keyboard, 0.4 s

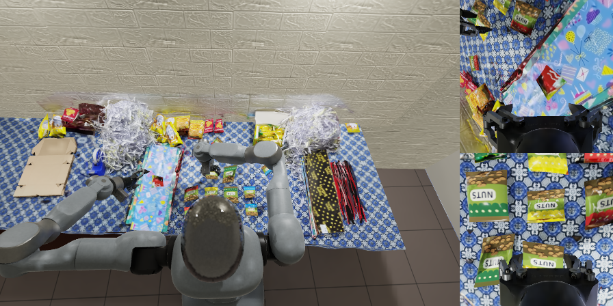R -95 1291 556, 7 100 -1, -100 7 -1, 74. L -449 1179 492, 31 81 50, -63 57 -53, 101. Camera 1339, 1 88 48, 100 -1 0

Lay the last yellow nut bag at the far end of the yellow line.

R> a3 f16 q5 x3
